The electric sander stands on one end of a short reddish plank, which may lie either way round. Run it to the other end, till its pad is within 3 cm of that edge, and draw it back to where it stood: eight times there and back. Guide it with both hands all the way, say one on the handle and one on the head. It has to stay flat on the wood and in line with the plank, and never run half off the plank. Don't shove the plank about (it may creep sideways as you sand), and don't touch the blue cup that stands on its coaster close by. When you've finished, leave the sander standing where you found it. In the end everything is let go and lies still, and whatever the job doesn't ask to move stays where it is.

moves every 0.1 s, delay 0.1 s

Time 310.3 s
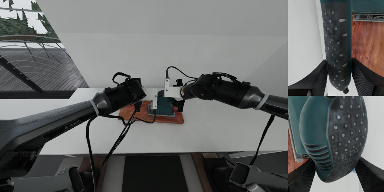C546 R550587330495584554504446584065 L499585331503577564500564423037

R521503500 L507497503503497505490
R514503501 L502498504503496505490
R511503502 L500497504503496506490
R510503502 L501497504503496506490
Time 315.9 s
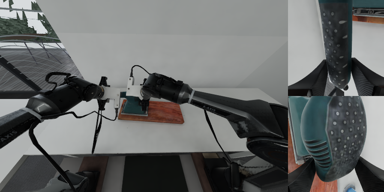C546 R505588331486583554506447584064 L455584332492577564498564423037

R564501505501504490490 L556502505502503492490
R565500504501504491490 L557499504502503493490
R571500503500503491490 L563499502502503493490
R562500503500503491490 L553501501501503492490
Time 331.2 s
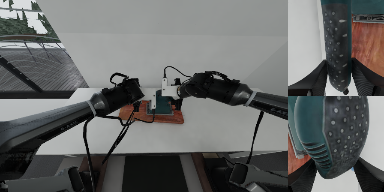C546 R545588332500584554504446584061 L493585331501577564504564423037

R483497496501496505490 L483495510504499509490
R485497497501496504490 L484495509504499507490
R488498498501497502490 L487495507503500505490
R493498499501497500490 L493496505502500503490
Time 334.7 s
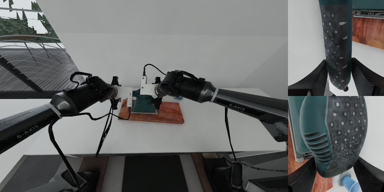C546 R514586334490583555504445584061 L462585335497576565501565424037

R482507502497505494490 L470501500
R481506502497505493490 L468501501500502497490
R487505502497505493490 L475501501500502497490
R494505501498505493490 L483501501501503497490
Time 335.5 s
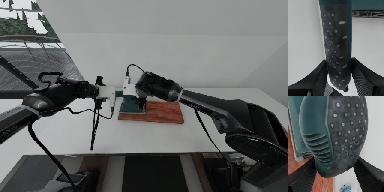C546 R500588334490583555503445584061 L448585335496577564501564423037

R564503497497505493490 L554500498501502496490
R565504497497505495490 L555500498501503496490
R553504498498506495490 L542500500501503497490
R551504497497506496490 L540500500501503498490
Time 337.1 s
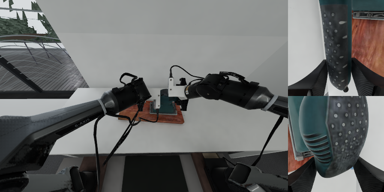C546 R554586331495583556502444583061 L502585332501576565502565424037

R537510495496503501490 L525497496500499504490
R514510496496503501490 L502497498501499504490
R490510498496503501490 L476498500501499503490
R468509500496503501490 L456498501501499504490
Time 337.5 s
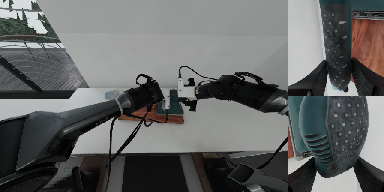C546 R560586330495583556502444583061 L508585332501576565502565424037

R459508502496503501490 L446497503501499504490
R457509502495503501490 L444499503500499504490
R471509500495504500490 L458500502500500503490
R473509499495504498490 L460501501
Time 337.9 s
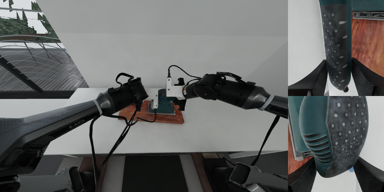C546 R544586332492582557502443582061 L492584333499575566501566425037

R471509499495505498490 L458501501
R466508500495505497490 L453502502
R476509499495505498490 L463501501
R477508499495505497490 L464501501
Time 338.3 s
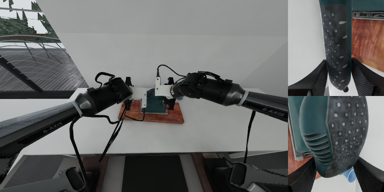C546 R531586333491582556502444582061 L479584334498575566502566425037

R475508499495505496490 L463502501
R470507500495506496490 L458502502
R480508499496506497490 L468502501
R481508498496506496490 L469502500
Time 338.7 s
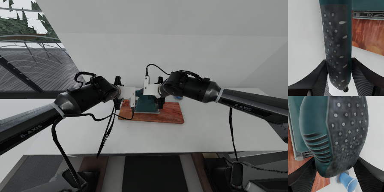C546 R518586334490582556502444583061 L466584334497576566502566425037

R482507498496506495490 L469503501
R481505500496506495490 L469502502
R485505500497506495490 L473501502
R498504499497506495490 L486500501500502498490
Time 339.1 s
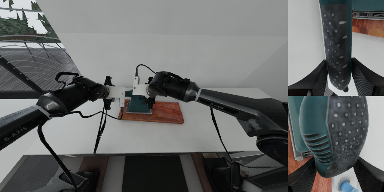C546 R506588334490583555502445583061 L454585335497576565501565424037

R503503499497506495490 L493500501501502498490
R505503500497506494490 L497501501501502497490
R504502500497505494490 L498501501501502497490
R505502500498506495490 L500500501501503497490
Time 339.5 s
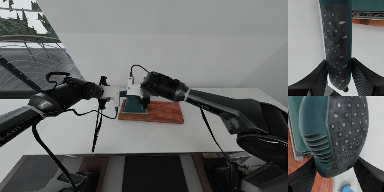C546 R502588335491583555502445584061 L450585335496577564501564423037

R506501500498506495490 L502500501501503497490
R506501499498506495490 L503500501502503497490
R506501499498505496490 L504500501502503497490
R506501499498505496490 L505500501502503497490
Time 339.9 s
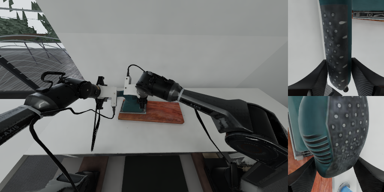C546 R499588335492583555501445584061 L447585335496577564502564423037

R507501499498505496490 L506499502502504497490
R509501499498505497490 L508500502502504497490
R511501499498505497490 L510499502502504497490
R512501499498505497490 L512499502502504497490
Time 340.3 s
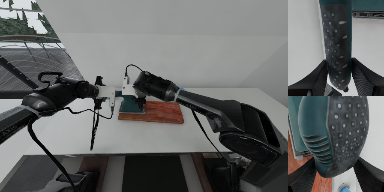C546 R497588335493583555501445584061 L445585335496577564502564423037

R512501499498505497490 L512499502502504497490
R512501499498505497490 L512499502502504497490
R513501499498505497490 L512499502502504497490
R512501499498505497490 L512499502502504497490
R511502500498505498490 L511499502502503498490
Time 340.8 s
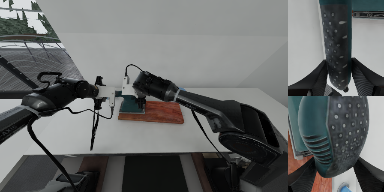C546 R498588335494583555501445584061 L446585335497577564502564423037

R509502500498504498490 L509499502502503499490
R507503500498503499490 L507498501
R506503500498503500490 L506499501
R504503501 L504498501
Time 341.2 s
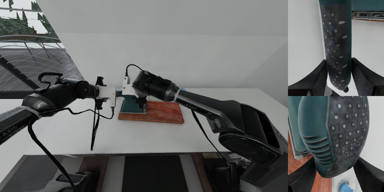C546 R499587335496584555501445584061 L447585335498577564502564423037

R504503501 L504498501
R503502501 L503499501
R502502501 L502499500
hold
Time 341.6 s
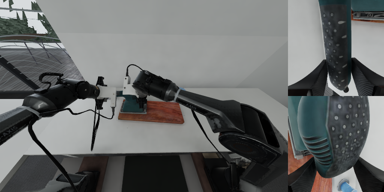C546 R500587335497584554501446584061 L448585335499576565501565424037

hold
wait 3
R514502499 L509500499
R529504497 L519500498
R527503497 L518501498
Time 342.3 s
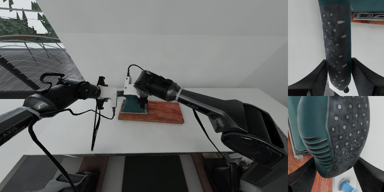C546 R504588335497584554502446584061 L452585335500576566499566424037

R531503497 L523502498499497499490
R536503498500501501490 L526501498499496500490
R541502497 L532501498499496500490
R532502498 L522502500498495500490
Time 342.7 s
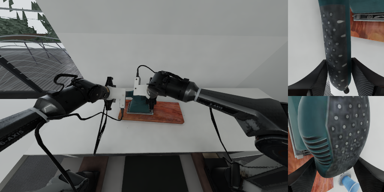C546 R516588333496584554503446584061 L464585333503575566499566425037

R531503499 L521501501499494501490
R533502500501502502490 L522500500499494502490
R538502499 L527501500499493502490
R528503500 L516502501499493502490
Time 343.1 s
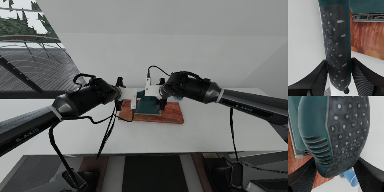C546 R529587332497584553504447585061 L477585333504575566498566425037

R528502501 L515501501499492503490
R529502501 L517500502499492503490
R535502501 L523499501499491503490
R525502502 L512501502500491503490
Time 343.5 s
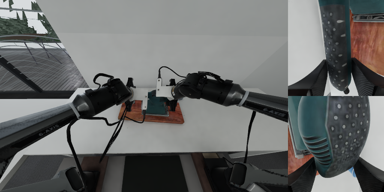C546 R542587330498585553505447585061 L490584332506575565497566425037

R524502503 L511500503500490504490
R525502503501500503490 L513499503500490504490
R531501503501500503490 L519498504501490504490
R522502504 L509500504501490504490
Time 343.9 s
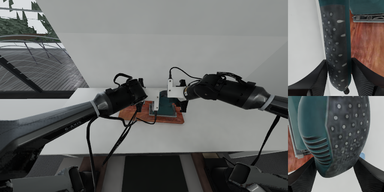C546 R555587329498585552505448585061 L503585331507576565497565424037

R520502505502499503490 L507498505501490505490
R520502505502499504490 L508498506501490506490
R499502507502499504490 L485498508502489505490
R474503509502499503490 L460500509502489505490
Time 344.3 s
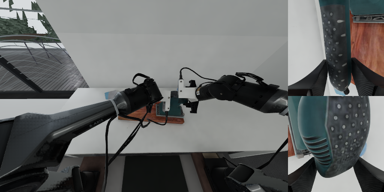C546 R565587328498585552505448585061 L513585330507576564496565424037

R452502511502499504490 L438499511502489506490
R441502512502499504490 L427499513502489506490
R437503513501499504490 L423500513501489506490
R450503511501499504490 L436500511501489506490
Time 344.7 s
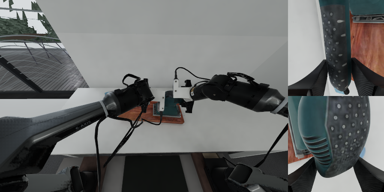C546 R553588329498585553505448585061 L501585331507576565497565424037

R453502510501499503490 L438499510501489505490
R450504510 L435501509500489505490
R446501510 L431499510500490505490
R454502508502500503490 L440499508500490505490
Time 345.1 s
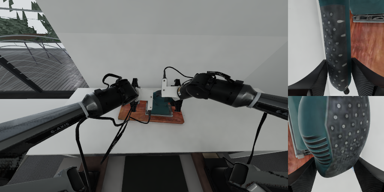C546 R540587331497585553505447585061 L488584332507575566497566425037

R455504507 L440502507500490505490
R454501507 L440501506500490503490
R448501508 L434501507499491503490
R457501506 L443500505499491504490
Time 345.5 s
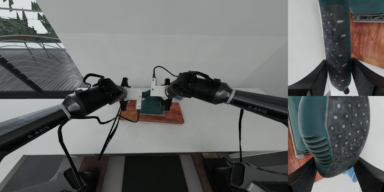C546 R527588332497585553504447585061 L475585333505575566497566425037

R458502505 L444500505499492503490
R457502505 L443501504499492502490
R451501505 L438502504499493502490
R461501504 L449501502498493502490
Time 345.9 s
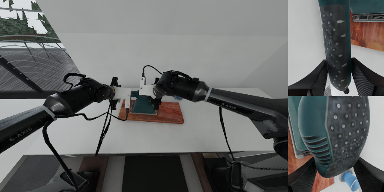C546 R514588334496585553504447585061 L462585335504575566498566425037

R463501503 L451501502498493502490
R463501503 L451502502498493501490
R485501501 L474503499498494500490
R509501498 L500502496498494500490
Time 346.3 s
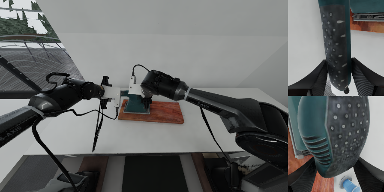C546 R504588335496584553505447584061 L452585336503575566497566425037

R530502497 L520502495498494499490
R540503497 L531504494497494498490
R544503498 L534503495497494499490
R532502499 L522503497498493499490
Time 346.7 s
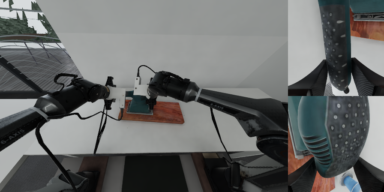C546 R516588333496584553505447585061 L464585334503575566497566425037

R531502500 L520502499498493500490
R532503501 L521501500499493501490
R538502501 L526500500499492501490
R528502501 L516500501499492501490
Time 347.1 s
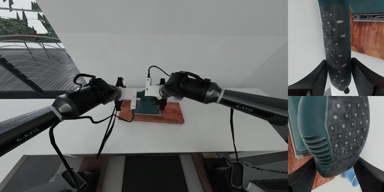C546 R529588332497585553505447585061 L477585333504575566497566425037

R527501502 L515500501499492502490
R529501501 L517500501499491503490
R535502501 L523500501499491503490
R525502502 L512501502499491503490
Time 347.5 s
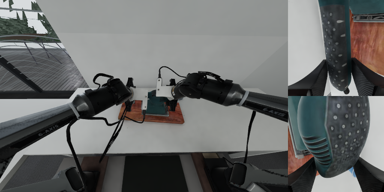C546 R542587330497585553505447585061 L490584332506575565497566425037

R523501503 L511500503500490504490
R525501503502499502490 L512499503500490505490
R531501503 L518499503501490504490
R521501504502499502490 L508499505501490504490
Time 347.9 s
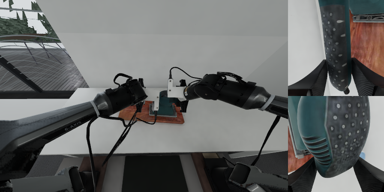C546 R555587329498585552506448585061 L503585330507576565496565424037

R518501505502498503490 L506497505501489505490
R520502505502498503490 L508498506501489505490
R498502507502498503490 L485499508501489505490
R473502509502498503490 L459500510502489505490
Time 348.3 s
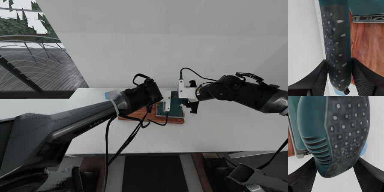C546 R565587328499585552506448585061 L513585330508576564496565424037

R452502512502498504490 L437499512502489506490
R441502513502498504490 L426499513502488506490
R437503513502498504490 L423500513501488507490
R450502511502499503490 L436500512501489506490
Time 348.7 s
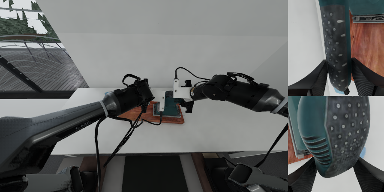C546 R553587329498585553506447585061 L501584331507575565496566425037

R452502510501499503490 L437501510500489505490
R450501510 L435500510500489504490
R444501510 L429500509500489505490
R454502509502499502490 L439500508500490505490
